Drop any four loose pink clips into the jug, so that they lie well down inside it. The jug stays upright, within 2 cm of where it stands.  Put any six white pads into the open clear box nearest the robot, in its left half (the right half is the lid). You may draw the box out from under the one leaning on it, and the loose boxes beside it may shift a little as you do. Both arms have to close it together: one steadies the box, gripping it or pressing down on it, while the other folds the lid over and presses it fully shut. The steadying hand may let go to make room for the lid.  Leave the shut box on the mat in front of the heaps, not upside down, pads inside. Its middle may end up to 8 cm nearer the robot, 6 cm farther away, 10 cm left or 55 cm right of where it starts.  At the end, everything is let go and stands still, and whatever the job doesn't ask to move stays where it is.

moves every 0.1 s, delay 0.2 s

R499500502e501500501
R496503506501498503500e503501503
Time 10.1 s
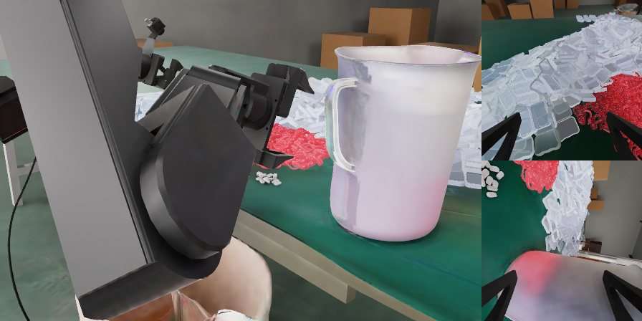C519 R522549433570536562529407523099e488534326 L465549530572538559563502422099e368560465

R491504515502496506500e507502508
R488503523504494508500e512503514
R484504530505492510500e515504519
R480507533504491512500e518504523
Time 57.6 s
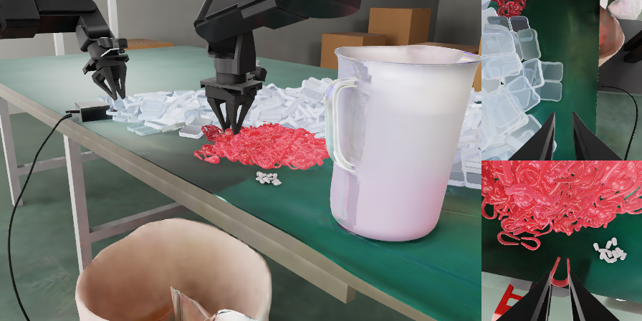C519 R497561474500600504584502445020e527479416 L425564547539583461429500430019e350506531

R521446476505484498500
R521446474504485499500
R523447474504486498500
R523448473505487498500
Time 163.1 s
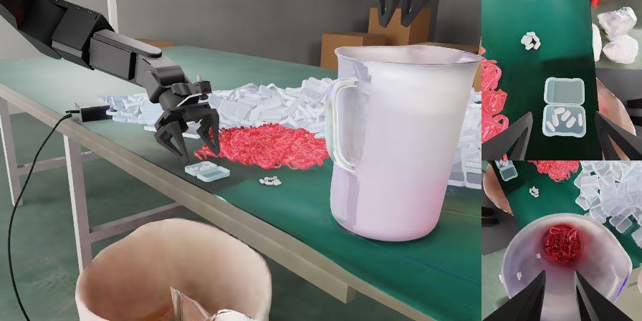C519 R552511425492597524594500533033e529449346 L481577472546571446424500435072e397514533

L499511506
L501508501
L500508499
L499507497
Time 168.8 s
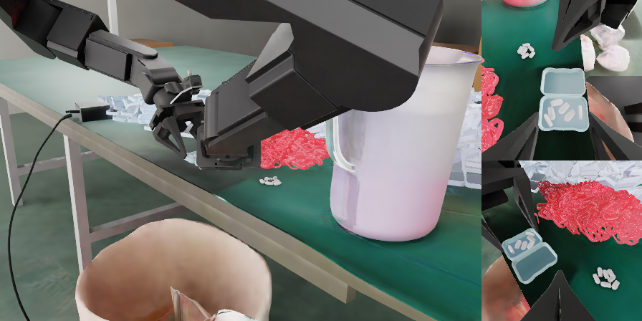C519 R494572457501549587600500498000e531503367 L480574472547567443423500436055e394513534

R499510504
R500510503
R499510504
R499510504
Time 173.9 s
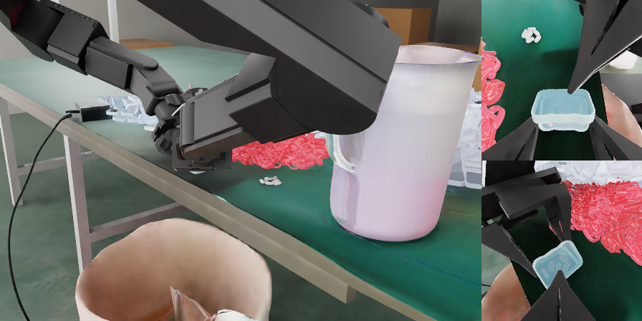C519 R481576470495549587600501505000e527512382 L480581475549567444424501435055e394515533

L500502495
L500502496
L499502497
L499501496
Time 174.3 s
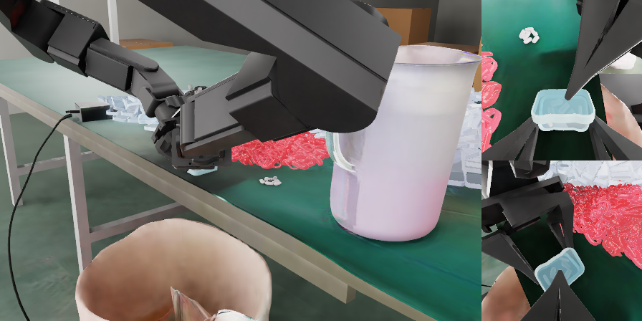C519 R481576471495549587600501506000e527512382 L480582474549567444424501435055e395516532

L499502497
L499502497
L499502497
L499501497
L499501497
L499501497
L500501497
L499502497
L499502497
L499501497
L499501497
L499501497
L499501497
L499502498499501500523
R501499500500501500500 L499502498499501500523
R500501501 L499501501500500501516
R498503501 L498501507
R495505502 L497499510
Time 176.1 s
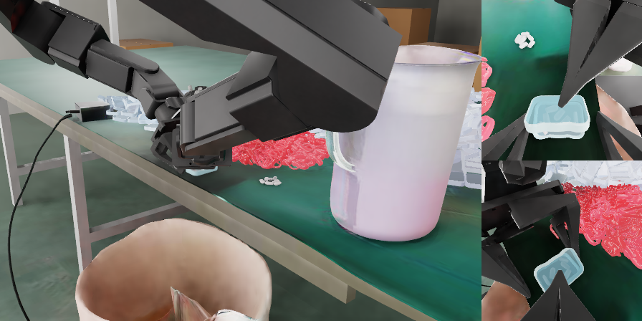C519 R482576471496549587600500505000e527512383 L480582472548565442423500436077e395517532

R494508503500499500500 L495498512
R496508502 L496497511
R497511500 L496497513
R496513500 L495495514
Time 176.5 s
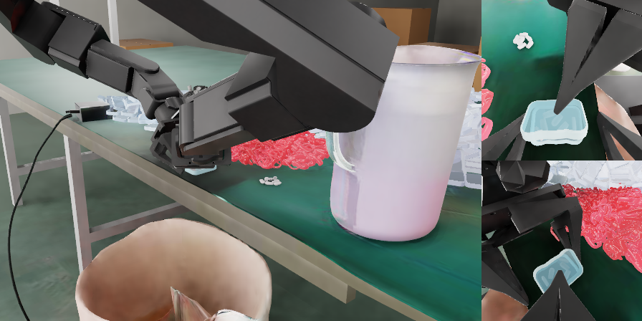C519 R481576473495548588600499506000e527512384 L480582472548566442423500436077e395516532

R496513499 L495495514
R496514497 L496495512
R496516496 L498495510
R496516496 L499495509
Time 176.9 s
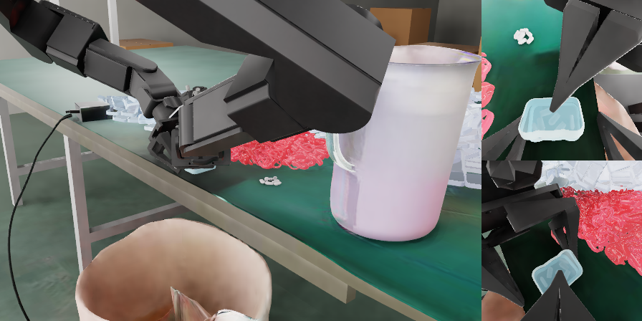C519 R481576474495546589600499506000e526513385 L478582473548566442423499436077e394516533

R497515495 L499495509
R498512494 L499495509
R498511494 L500496509
R498511494 L501497505
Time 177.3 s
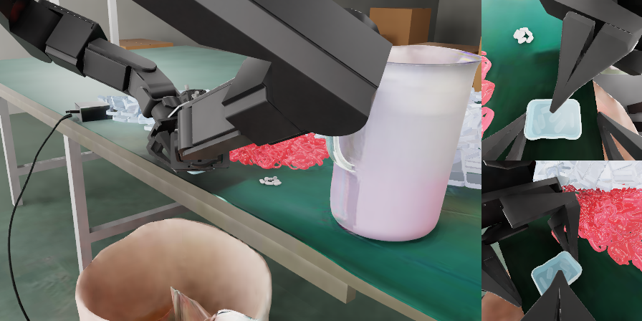C519 R480577474495546589600499506000e526514386 L478581474548566442423499436077e394515533

R498510494 L500498501
R498510494
R498510494
R498510494
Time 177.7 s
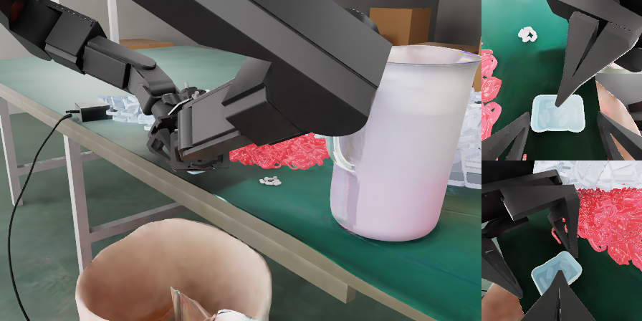C519 R480577474495546589600499506000e526514386 L478581475548566443424500436077e393515533

R498510494
R498512494
R498514494
R498514494
R498514494497500501500
R498514494497500501500
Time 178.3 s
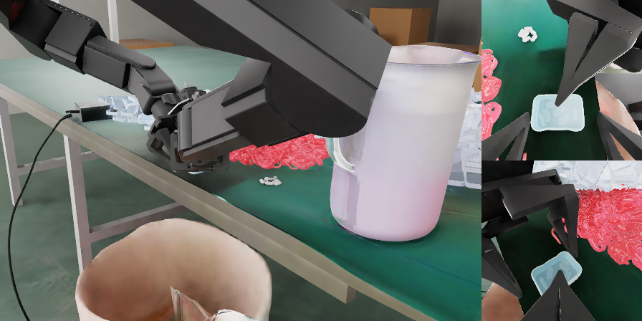C519 R480577474495545589600499506000e526514386 L478581475548566443424500435077e393514534

R498514495497500501500
R498514495496500500500
R498513495496500500500
R498513495496500501500
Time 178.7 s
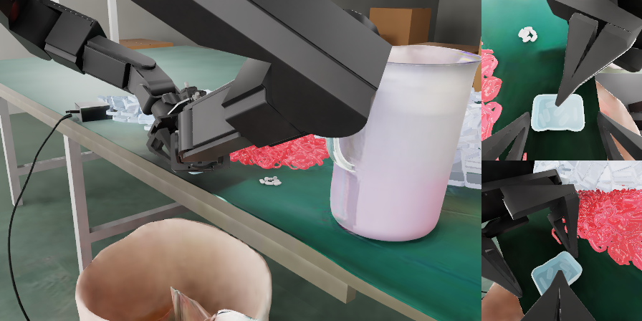C519 R480577474495545589600499506000e526514385 L478581475548566443424500435077e393514534

R498513495497500501500
R498501493497500500540 L497490504
R498490492496501500540 L494480508
R493481486497500502531 L492474512
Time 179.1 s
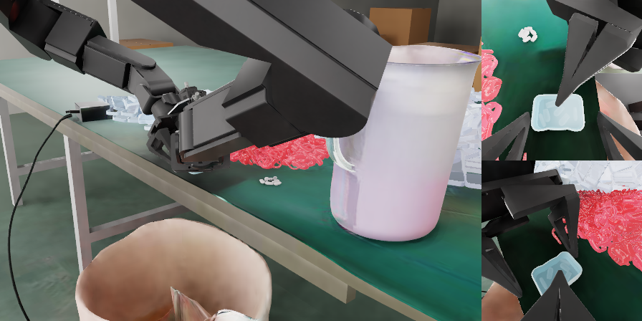C519 R481577474496545589600498506009e526514385 L477580475547567442424498435077e392513534

R486473481500498503511 L492473512
R491470480 L492473510
R493468481 L491474511
R496476490502498501500 L496484507
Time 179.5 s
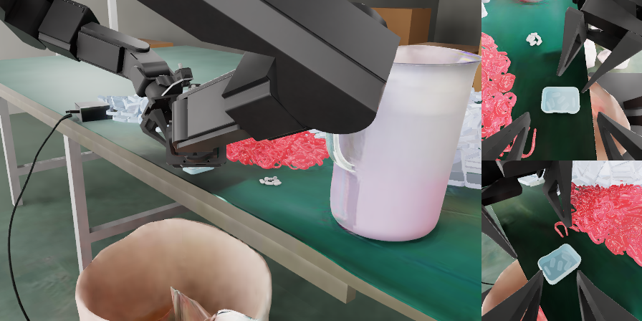C519 R479573467496550586600499505039e528512381 L473570480547567443424498435077e387508537

R497485498502499501500 L500494503
R499491502 L501500497
R498491501 L501500497
R498491501 L501500496
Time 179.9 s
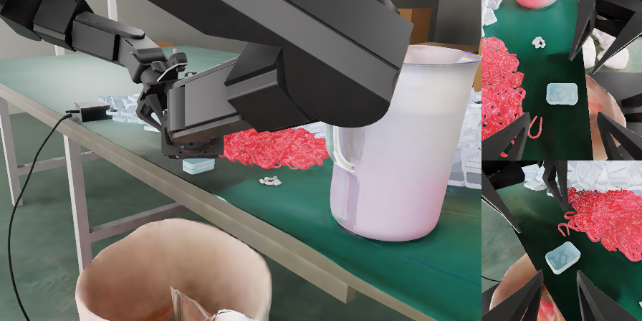C519 R478569464496550586600500505039e529509378 L472566483548567443424499435077e384504539

R497492501 L501500497
R498492502 L501500497
R498492502 L501500497
R498492502 L501500497
R498492501 L501500497
R498492501 L501500497
R499493502 L501500497
R500493502 L501500498
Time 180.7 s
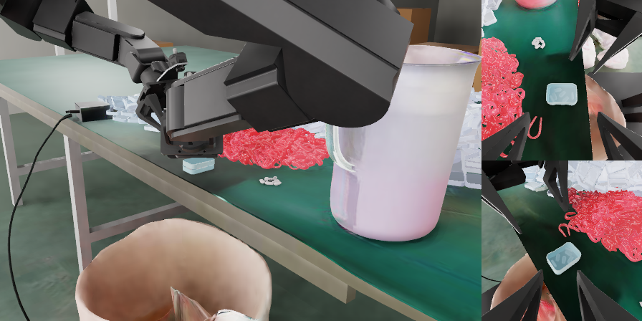C519 R478568464495550587600500506039e529509378 L472566483548567443424499435077e384504539

R500493502
R500493502
R500493502
R500493502
R500495501
R501498500
hold
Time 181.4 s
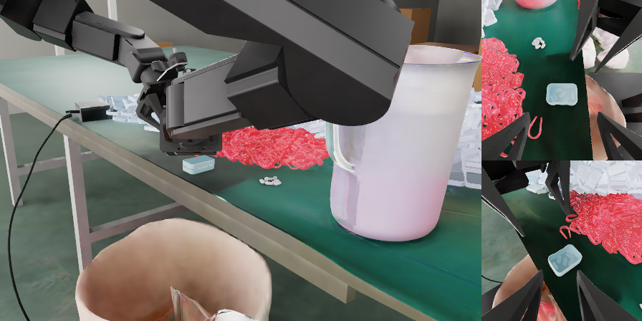C519 R477567465495549587600500506039e529509378 L472566483548567443424500435077e384504539

hold
hold
hold
hold
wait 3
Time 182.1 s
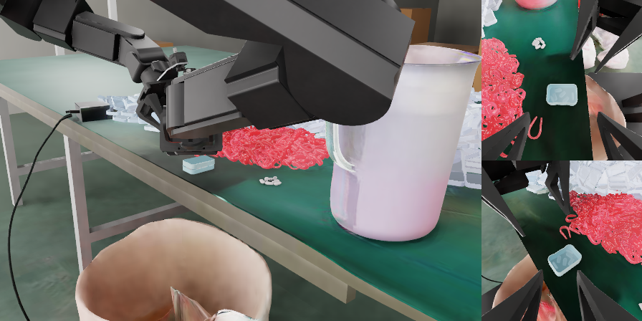C519 R478567465495549587600500506039e529509378 L472566483548567443424500435077e384504539

hold
hold
hold
hold
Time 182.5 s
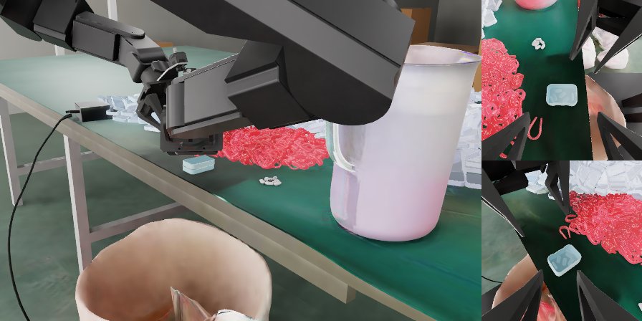C519 R478567465495549587600500506039e529509378 L472566483548567443424500435077e384504539

hold
hold
hold
hold
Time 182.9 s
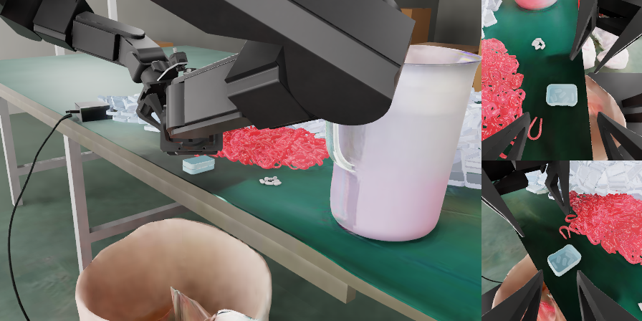C519 R478567465495549587600500506039e529509378 L472566483548567443424500435077e384504539

hold
hold
hold
hold
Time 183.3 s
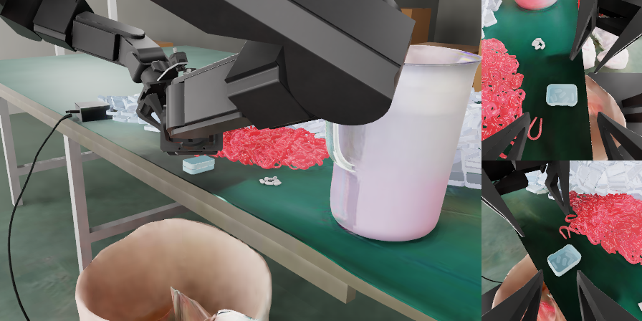C519 R478567465495549587600500506039e529509378 L472566483548567443424500435077e384504539

done
